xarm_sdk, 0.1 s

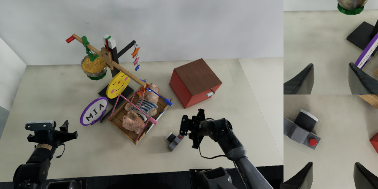R 206 -250 167, 30 7 -95, 91 -31 26, 50. L 226 296 272, 83 1 -56, 0 -100 -1, 40. Camera -3 4 895, 48 -5 -88, -7 -100 2
right.set_servo_cartesian([206.2, -250.4, 167.2, 164.5, -9.2, 73.7])
right.set_gripper_position(426)
left.set_servo_cartesian([226.5, 296.2, 271.7, -178.7, -56.0, -0.9])
left.set_gripper_position(342)

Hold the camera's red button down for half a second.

right.set_servo_cartesian([209.3, -259.8, 192.6, 159.8, -18.7, 59.3])
right.set_gripper_position(429)
left.set_servo_cartesian([226.4, 296.1, 271.8, -178.7, -56.0, -0.9])
left.set_gripper_position(343)
